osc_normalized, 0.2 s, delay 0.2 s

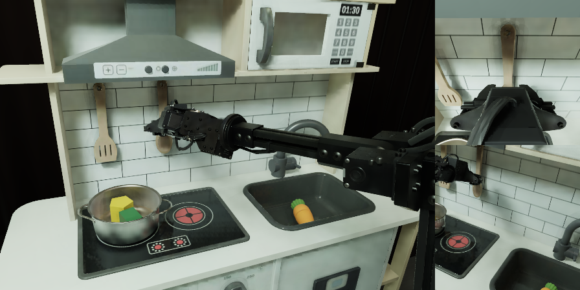R 463 126 156, 95 -4 -32, -5 -100 0, 33. Camera -102 290 358, 84 -40 -38, -42 -91 4

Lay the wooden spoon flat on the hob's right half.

[0.108, -0.009, -0.009, 0.000, -0.005, 0.001, -0.32]
